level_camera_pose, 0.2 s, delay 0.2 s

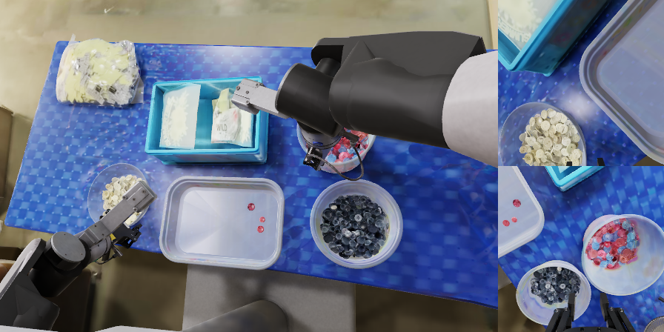R -10 662 195, 3 100 4, 55 -5 83, 31. L -446 792 97, -7 94 35, 63 31 -71, 32. Camera 869, -21 94 25, 98 22 0
R497666299503600504555495583031 L388698274493594535563531429032

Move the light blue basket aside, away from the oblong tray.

R497666299503600505555494583032 L389694274493594534563531429032
